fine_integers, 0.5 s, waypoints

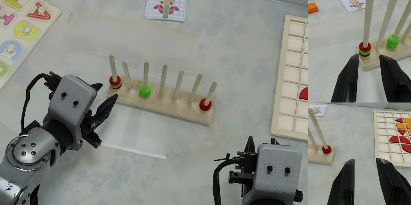R 318 -130 88, 90 12 -42, 13 -99 0, 25. L 355 115 44, 84 -35 -42, -39 -92 -1, 25. Camera 117 -24 711, 34 9 -94, 24 -97 0
31845,-12951,8815,-25870,-1705,-16517,2489,35460,11455,4387,24382,-4989,15635,2547

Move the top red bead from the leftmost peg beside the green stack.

31831,-12928,8788,-25868,-1702,-16507,2444,36443,11600,3805,24455,-4913,15673,2504
